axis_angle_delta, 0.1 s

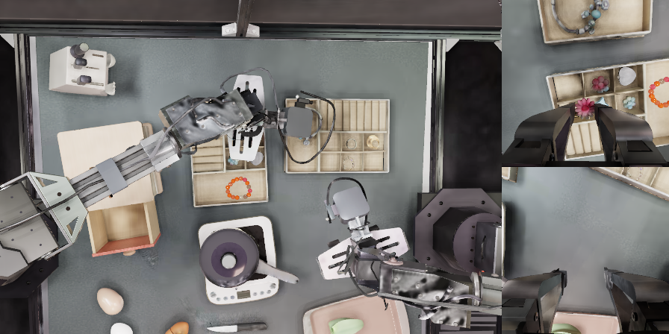R 11 -198 117, 0 -2 -100, 33 -94 2, 40. L 241 -14 71, -4 -12 -99, -100 9 3, 20. Camera 211 39 868, -7 -7 -99, -1 -100 7

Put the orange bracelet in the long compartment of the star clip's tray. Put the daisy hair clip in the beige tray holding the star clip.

right position: 0.0 0.0 0.0; gripper: 4.0
left position: 2.0 -1.8 0.0; rotation: -0.07 -0.20 0.98 6.7; gripper: 0.0
